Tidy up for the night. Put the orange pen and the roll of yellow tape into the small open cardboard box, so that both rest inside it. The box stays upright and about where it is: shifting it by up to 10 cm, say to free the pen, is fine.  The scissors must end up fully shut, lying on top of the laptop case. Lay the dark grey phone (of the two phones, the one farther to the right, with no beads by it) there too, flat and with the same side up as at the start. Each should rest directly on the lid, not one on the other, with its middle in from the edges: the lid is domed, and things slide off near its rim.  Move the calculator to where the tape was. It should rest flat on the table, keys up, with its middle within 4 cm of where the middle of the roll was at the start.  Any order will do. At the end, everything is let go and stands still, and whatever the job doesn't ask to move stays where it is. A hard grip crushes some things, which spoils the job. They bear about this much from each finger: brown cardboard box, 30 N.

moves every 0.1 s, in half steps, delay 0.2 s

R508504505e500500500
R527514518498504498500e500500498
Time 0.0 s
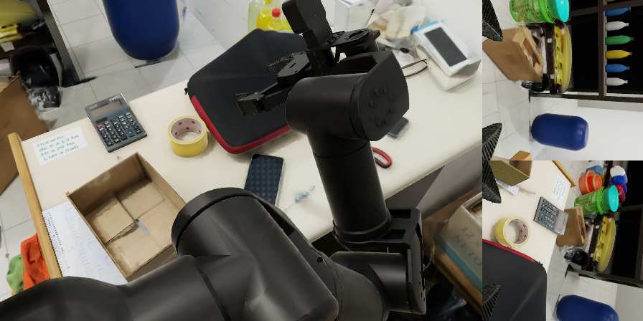C552 R503620390436556552562499578095e547634303 L330657354466527590593500536095e392651221

R558530536496510494500e500502496
R585548548497512492500e501502492
R605564553494512494500e501504490
R623582549490514493500e501504488
R634596539490516493500e501504488
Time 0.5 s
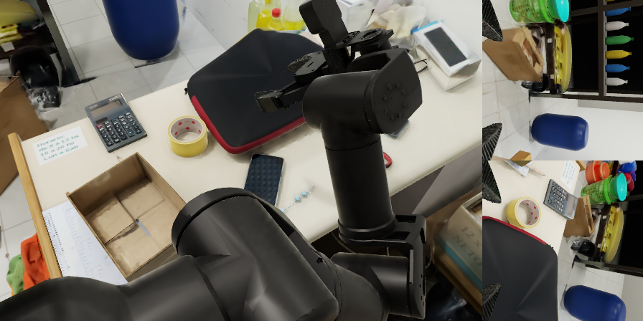C552 R515627398441560555566496575095e547635302 L330657354466527590593500536095e392651221

R636606527490514493500e499506486
R632614511488512495500e499504486
R622616498488512497500e501504488
R607614485490510497500e501504486
R590604476492508499500e499504486
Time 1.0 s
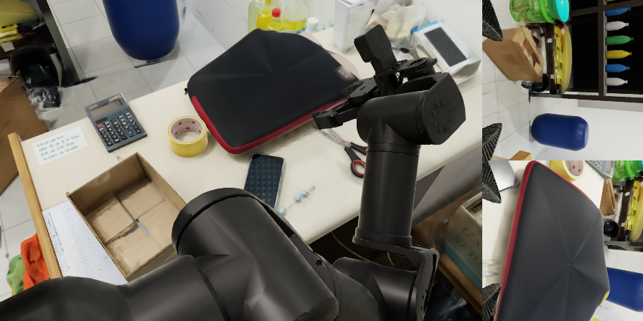C552 R548652406451567556573496568095e547635299 L330657354466527590593500536095e392651221

R570590473492506501500e499504488
R548568475494506502500e501502492
R527540484e498502494
R511518493e500502498
R504504498
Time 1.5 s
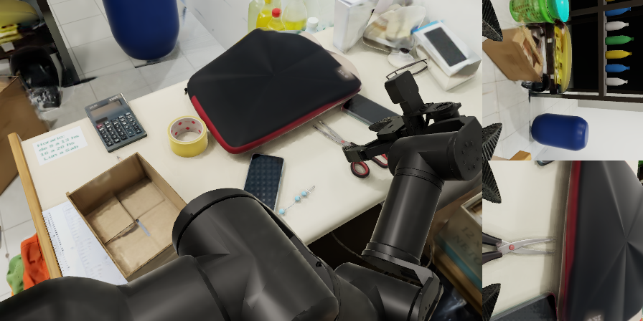C552 R566673401455571554577500564095e547636297 L330657354466527590593500536095e392651221

hold
hold
hold
R504512502500502500460
R506524502500506500460
R506530502500506500461
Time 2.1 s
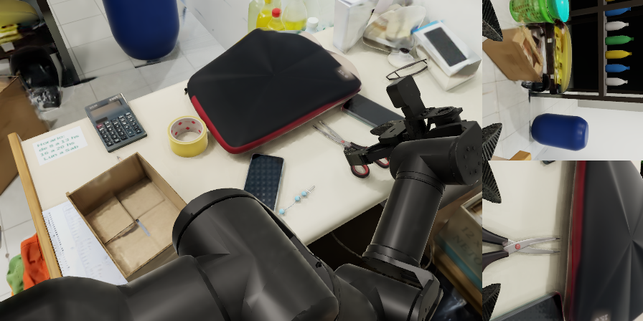C552 R567675401455571555577500564093e547636297 L330657354466527590593500536095e392651221

R502522502500504500476
R500510502500502502460
R498502502500500500460
R498502500500500500460
R498502500500500500466
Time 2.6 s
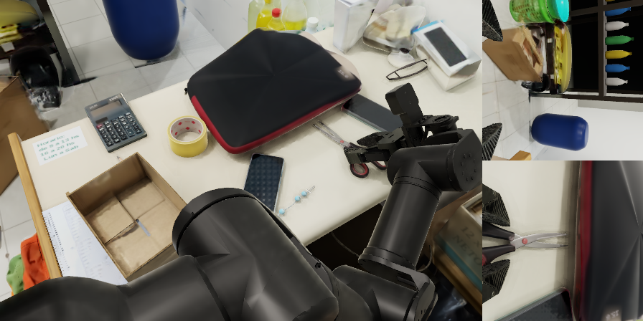C552 R568679402457571556579500561040e545637296 L330657354466527590593500536095e392651221

R498502500500500500466
R498502500500500500466e506496494
R505498490e511496489
R511494481
R524478466
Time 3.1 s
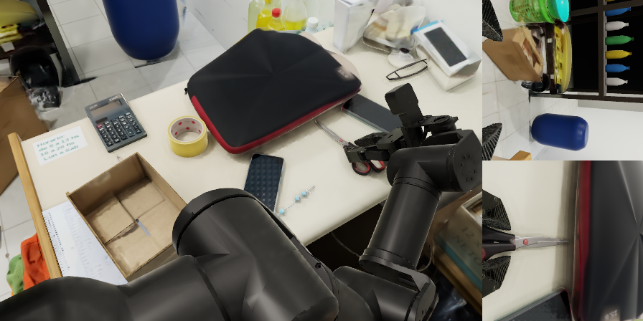C552 R568679402457570557579500561035e546637295 L330657354466527590593500536095e392651221

R531462454
R524424470
R509392491
R490394533e543462513
R476420560e542458531
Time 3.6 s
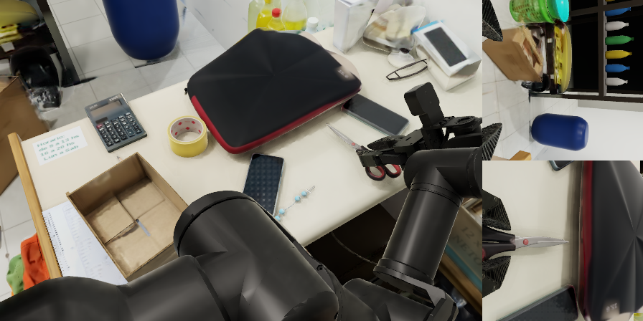C552 R572669393456571555579502561035e549635292 L330657354466527590593500536095e392651221

R465436566
R463432570
R477454547
R493480518
Re508492499
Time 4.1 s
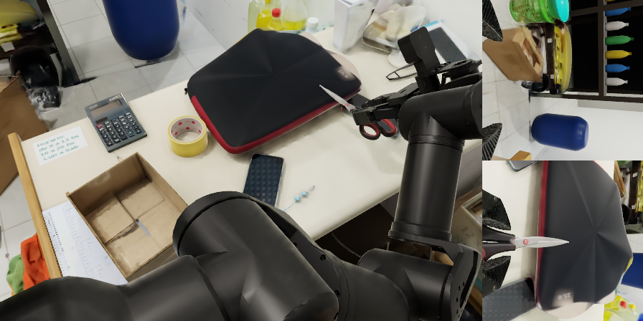C552 R566651406457571556579500561035e556628299 L330657354466527590593500536095e392651221

hold
hold
hold
hold
hold
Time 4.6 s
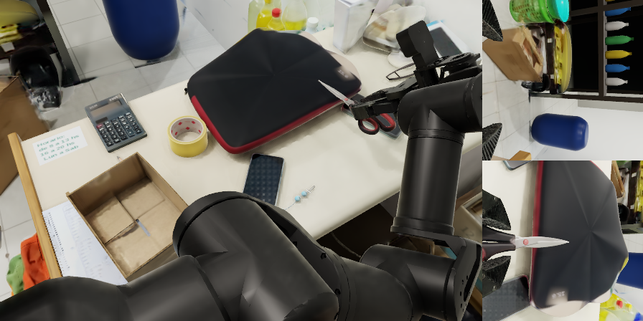C552 R566650407457571556579500561035e557626300 L330657354466527590593500536095e392651221

hold
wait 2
R491504513e497498510
R468514552502500504490e488498533
R439522596505500510490e476494562
R417522629507502511490e464486584
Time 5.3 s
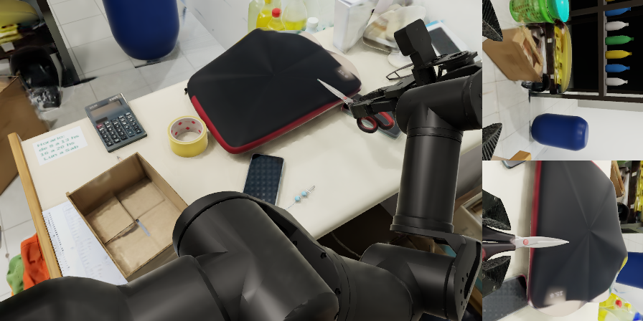C552 R564650410457570557579500561035e556626303 L330657354466527590593500536095e392651221

R412512640508504507490e459474593
R418500639508506505490e462464592
R437490622508508501490e466460580
R461484594506508498490e474462562
R478484557504506498490e483474539
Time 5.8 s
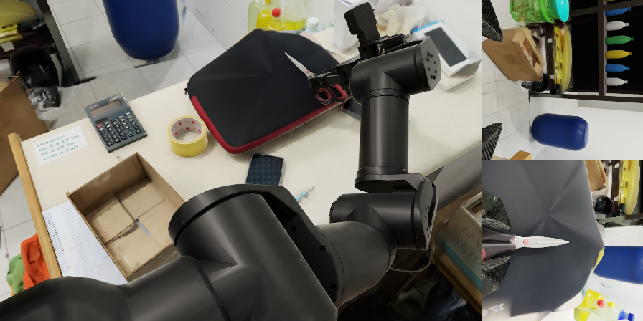C552 R546656441457565563582500557035e549621321 L330657354466527590593500536095e392651221

R492490524e493488516
R498496506
hold
hold
hold
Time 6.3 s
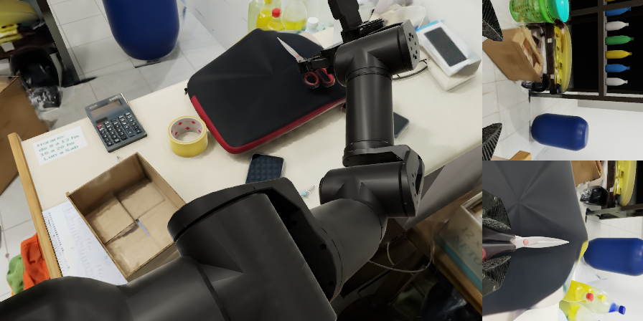C552 R542654451460564566584498554035e545616329 L330657354466527590593500536095e392651221

hold
R500512500
R500524500
R498532500
R498522498
R498510498500500500514
R500504500500500500514
R498500500500500500512
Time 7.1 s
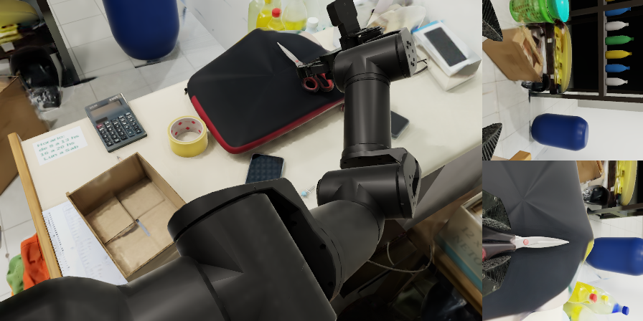C552 R543658451460564566585498553035e545617328 L330657354466527590593500536095e392651221

R500500500500500500506
R498500500
hold
hold
hold
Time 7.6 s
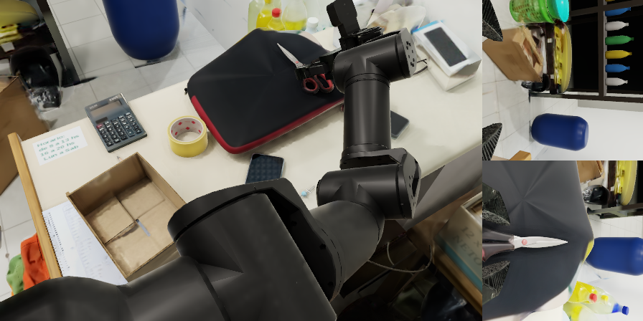C552 R542658451460564566585498553048e545617328 L330657354466527590593500536095e392651221

R502466498500500500540
R502430500500500500540
R522422494502498500538
R537440485502498500521
R550456477500502500509
R550458477
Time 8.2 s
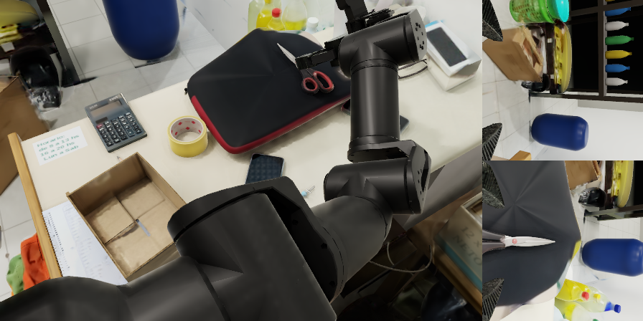C552 R545647450459564565584499554089e547614329 L330657354466527590593500536095e392651221

R531474486
R512490495
hold
hold
hold
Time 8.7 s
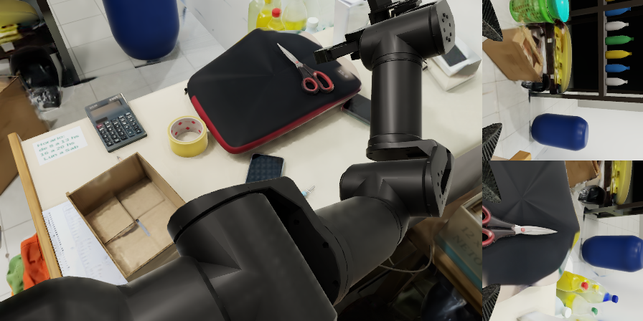C552 R552641447460564566585498553095e552612327 L330657354466527590593500536095e392651221

R518512497498502498500e502500498
R569546491497506492500e502502496
R626592475491512485500e502504494
R648634448483514483500e505504492
R634648423477510484500e505504492
R600636415475504488500e502504494
R556592438482502495500e502502498
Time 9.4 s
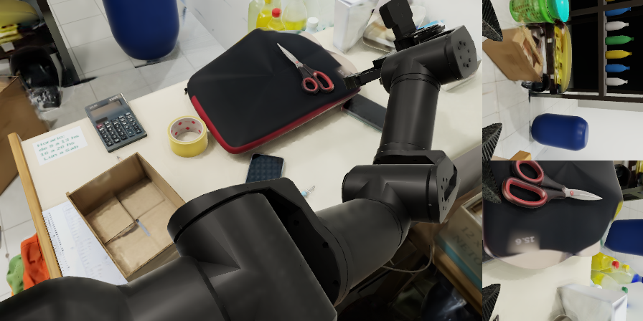C552 R577660440473573563587491548095e553612326 L330657354466527590593500536095e392651221

R518540473494500500500e500502498
R502510494
hold
hold
hold
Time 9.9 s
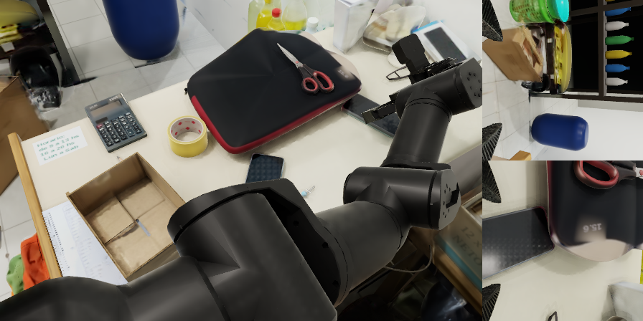C552 R587675430476579556587492548095e553612325 L330657354466527590593500536095e392651221

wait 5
R504500504500502500500
R509500511
R509508509
R504518506
R500528502
R500528500
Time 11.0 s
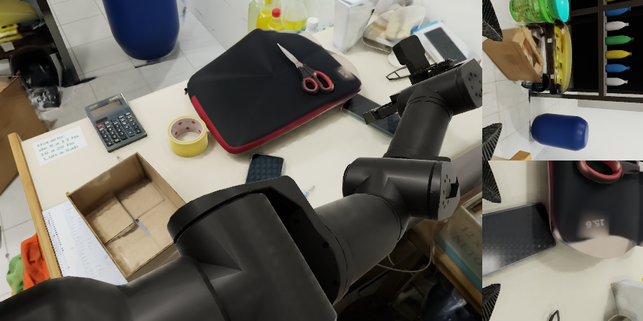C552 R588677431477579556588492548095e553610327 L330657354466527590593500536095e392651221

R502516502
R502504502500502500460
R502496502500502500460
R502498502500500500460
R502500500500500500460
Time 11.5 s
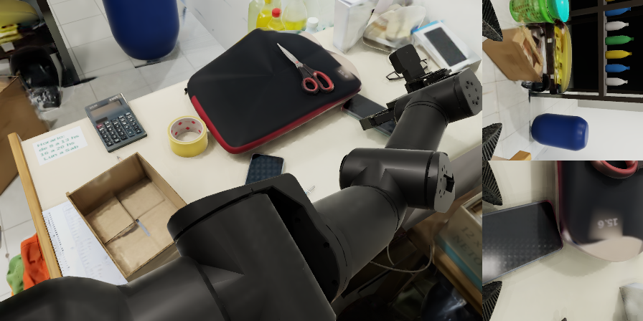C552 R588682431477580556588493547088e551608330 L330657354466527590593500536095e392651221

R502500500500500500460
R502500500500500500460
R507498490
R513496481e510528471
R518496475
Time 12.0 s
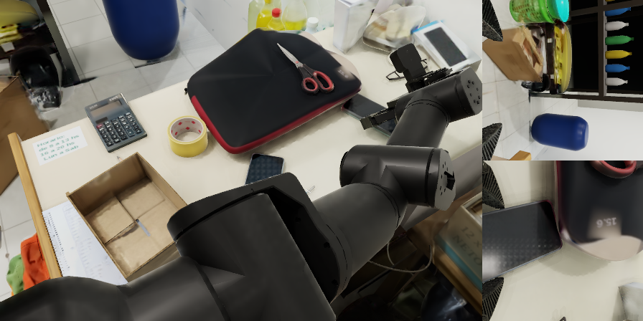C552 R589682431476579556588493547085e552607329 L330657354466527590593500536095e392651221

R520496473
R518494475
R513494483
R520480473
R527464458
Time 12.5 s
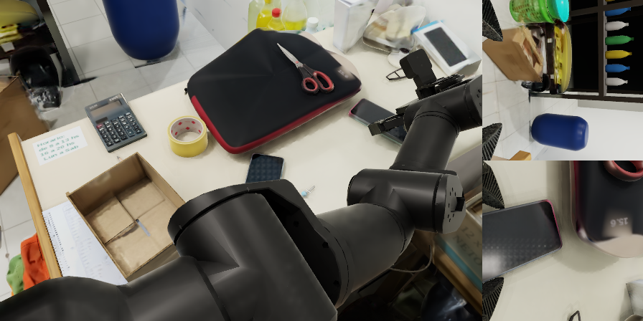C552 R592681425477580556588493547085e555613323 L330657354466527590593500536095e392651221

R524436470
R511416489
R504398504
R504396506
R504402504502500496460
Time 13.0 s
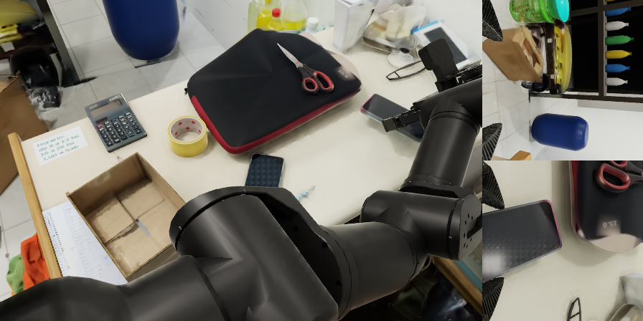C552 R596668418476580555588494547080e558615316 L330657354466527590593500536095e392651221

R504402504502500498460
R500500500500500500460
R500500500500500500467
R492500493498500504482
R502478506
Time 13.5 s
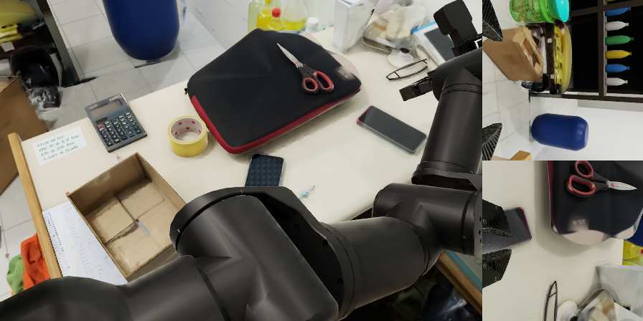C552 R596652419477579556588493547011e561611316 L330657354466527590593500536095e392651221

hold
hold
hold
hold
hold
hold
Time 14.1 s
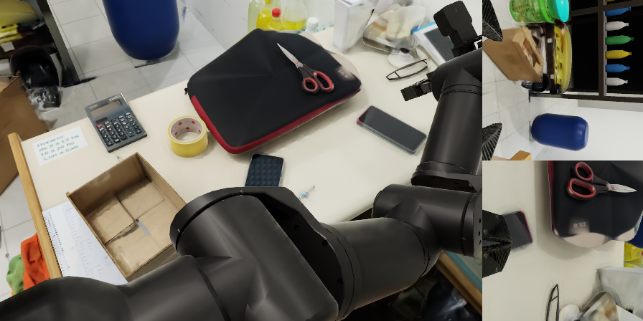C552 R596651419476579556588493547000e561611316 L330657354466527590593500536095e392651221

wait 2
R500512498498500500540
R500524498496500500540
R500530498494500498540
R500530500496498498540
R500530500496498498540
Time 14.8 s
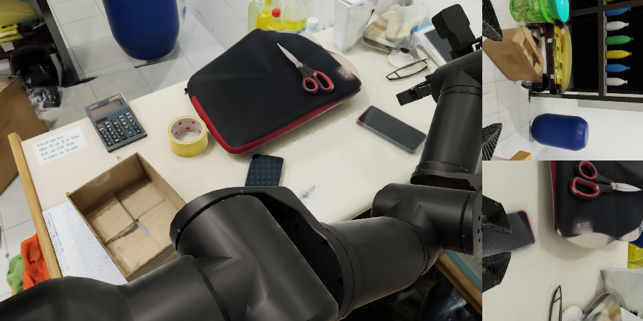C552 R596654419477580555588494547031e561611316 L330657354466527590593500536095e392651221

R500526500496500500540
R498524500496500500533
R500526500498500500520
R500528500498498500510
R498530498496498500500
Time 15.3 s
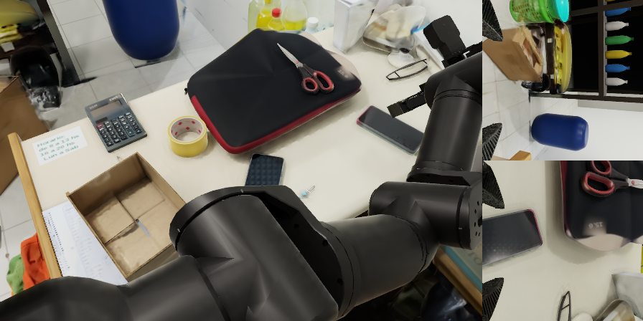C552 R596661418477583552588494548088e560611317 L330657354466527590593500536095e392651221

R498526500
R500520502498500500500
R500516500
R500514500498500500500
R500514500
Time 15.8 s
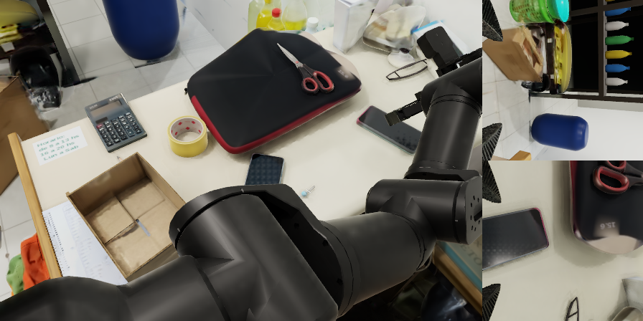C552 R596667418477584549587495549095e559611318 L330657354466527590593500536095e392651221

R498514502498500498500
R498514502
R498514500498500500500
R500514498
R500510500
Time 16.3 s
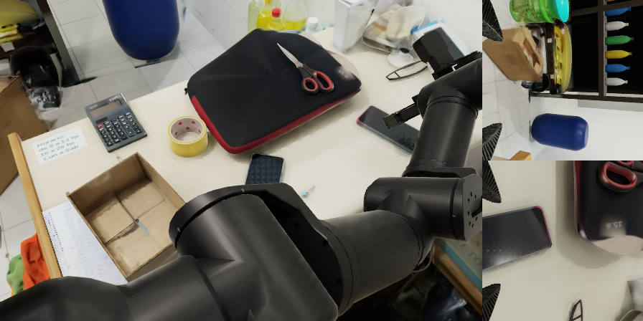C552 R596671418478585548587494549095e559611319 L330657354466527590593500536095e392651221

R500508500498500500500
R500508500
R500506502
R500506502
R498508502
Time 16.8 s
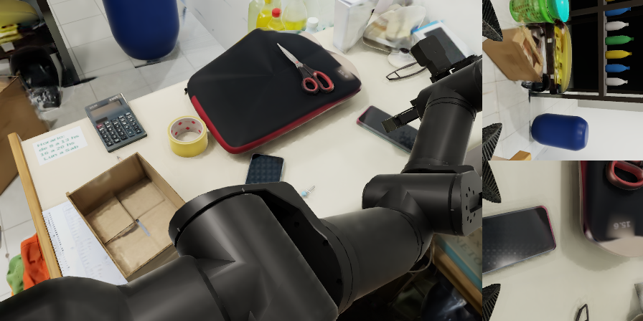C552 R596673418478586547587495550095e558610320 L330657354466527590593500536095e392651221

R498508500498500500500
R498508500
R500506502
R500506502
R500508500
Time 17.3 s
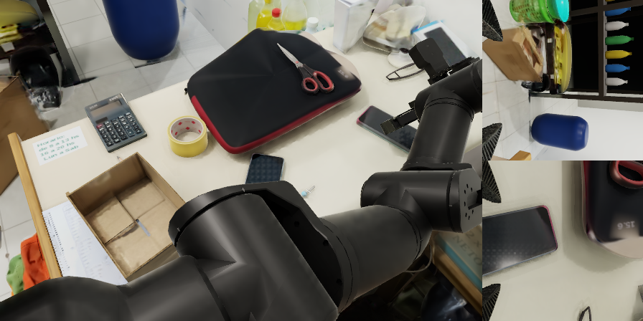C552 R596675418478586546587495550095e558610321 L330657354466527590593500536095e392651221

R500506500498500500500
R498504500
hold
hold
hold
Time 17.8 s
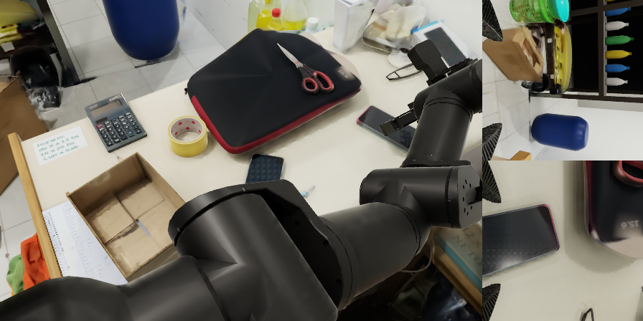C552 R596676418479587545587496550095e557609322 L330657354466527590593500536095e392651221

R500504500
R500510500
R502512500
R500512500
R500508502
R500508502
R500508502
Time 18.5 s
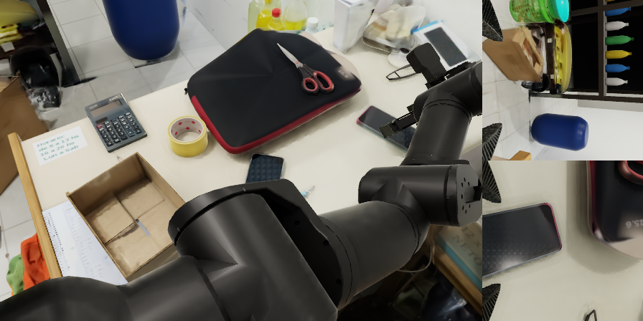C552 R596679418479587545587496550095e557609323 L330657354466527590593500536095e392651221

R500508502
R500506500
R500506500
R500508500
R500510500
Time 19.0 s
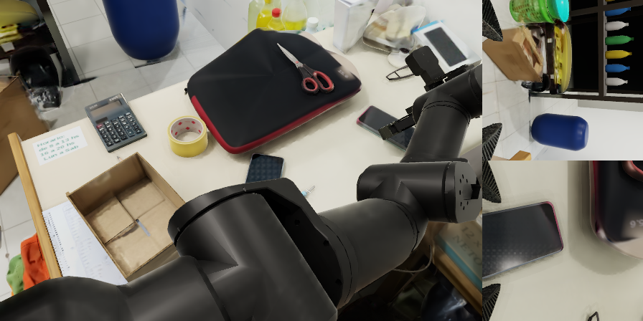C552 R596680418479587545587496550095e557608324 L330657354466527590593500536095e392651221

R500508502
R500508502
R500506502
R500504500502500500460
R500500500502500500460
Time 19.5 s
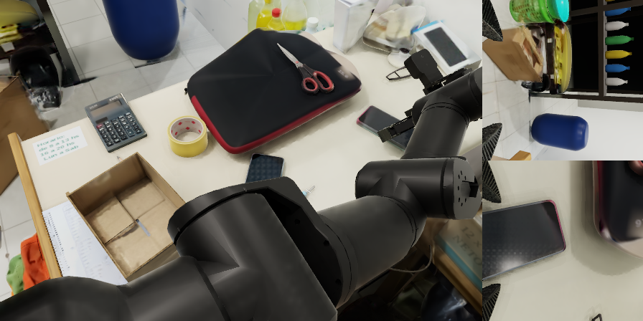C552 R596682418479587545587496550095e556608325 L330657354466527590593500536095e392651221

R500502500500500500460
R498504500500500500460
R498502500500500500460
R498502500500500500460
hold
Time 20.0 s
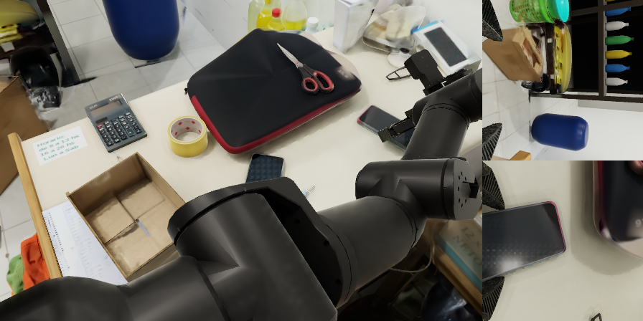C552 R597682418479587545587495550083e556608324 L330657354466527590593500536095e392651221

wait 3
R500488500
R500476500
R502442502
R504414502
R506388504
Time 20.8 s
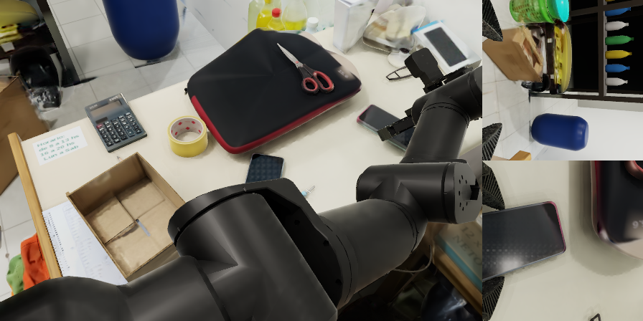C552 R596680418478587545587496550083e557608323 L330657354466527590593500536095e392651221

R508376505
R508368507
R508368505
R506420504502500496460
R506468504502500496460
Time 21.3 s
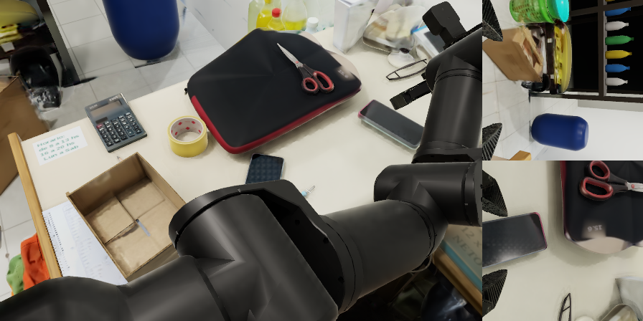C552 R596653418477587545587497550060e561605321 L330657354466527590593500536095e392651221

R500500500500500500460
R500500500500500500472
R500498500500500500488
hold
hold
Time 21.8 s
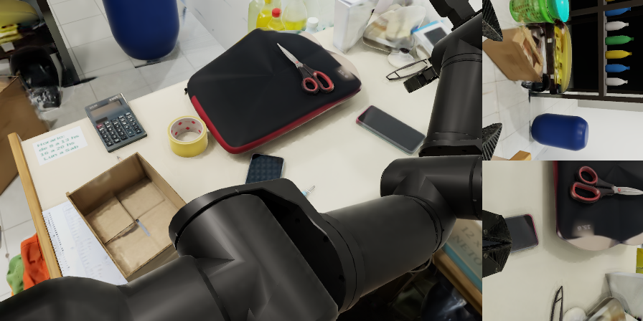C552 R596647418478586546587495550000e562602321 L330657354466527590593500536095e392651221

R502496500500500500540
R502496500500500500540
R502498500500500500540
R500498500500500500540
R500498500500500500533
R500498500500500500522
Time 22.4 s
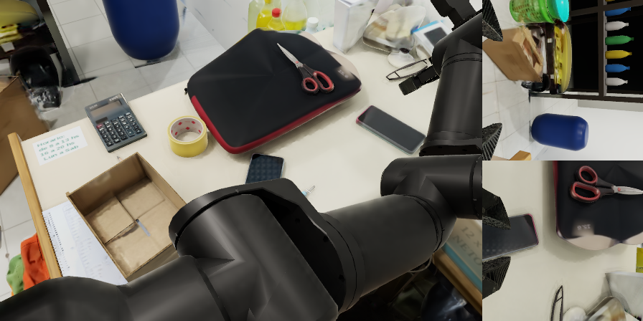C552 R596646418479586546587495550043e562602321 L330657354466527590593500536095e392651221

R500500500500500500510
hold
hold
hold
hold
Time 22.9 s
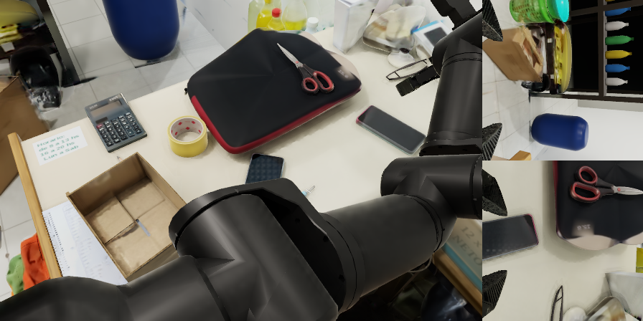C552 R596646418479586546587495550070e562602321 L330657354466527590593500536095e392651221

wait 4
R506496504502502498500e498502500
R521488517510510497500e496504504
R544476531520520497500e491508507
R565466541526528498500e485510513
R583460542532538498500e479512521
R594462539534546500500e472516524
R600474527534554504500e466516530
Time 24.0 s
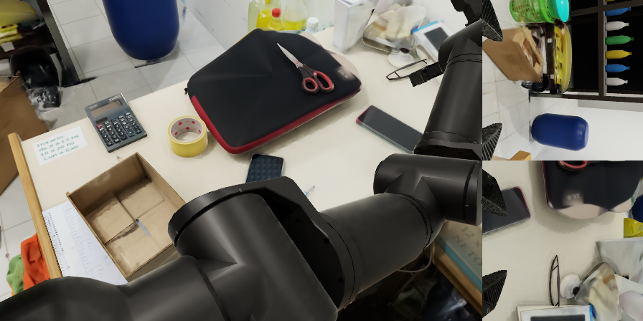C552 R608641424491580560593485533070e560603323 L330657354466527590593500536095e392651221

R601492513532558508500e462514533
R592518498527560512500e455512537
R571546489521560515500e449508543
R541572487515558519500e443502546
R505592488508554525500e441494548
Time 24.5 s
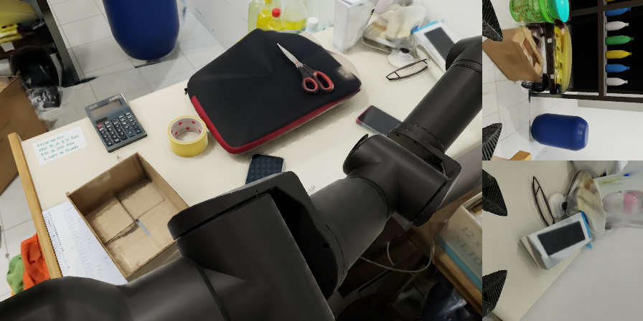C552 R636639426528563573596483478070e551606331 L330657354466527590593500536095e392651221

R470604496502548526500e439484548
R437604506496540526500e439476548
R409596518494530526500e441470544
R392580527492522526500e445466540
R388562532491516521500e451464535
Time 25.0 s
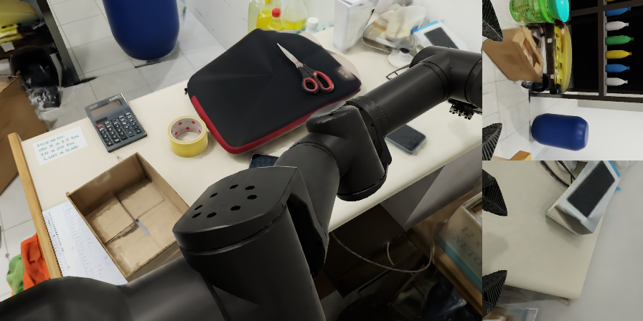C552 R636663421548569554578496437070e537603342 L330657354466527590593500536095e392651221

R391542535491512517500e456464529
R401528533493506514500e462468523
R424514529495502510500e471476516
R452506521498502506500e483486509
R479502509e494494504
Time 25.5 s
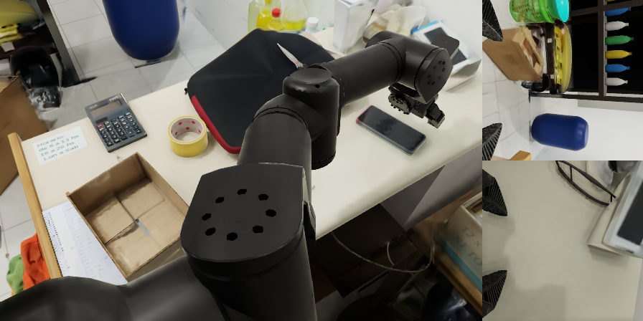C552 R613676426544580541570499428070e526596349 L330657354466527590593500536095e392651221

R494502502
hold
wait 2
R500514500
R500524500500498500500
R500530500
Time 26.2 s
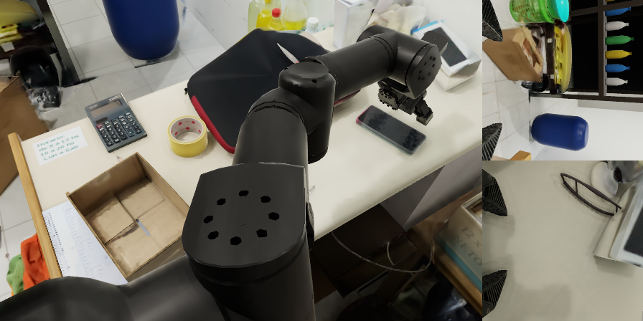C552 R608676428543581540569500428070e525595350 L330657354466527590593500536095e392651221

R502530500500496500500
R502522498
R495510488498500504500
R483506479493500508500
R476506476491500509500
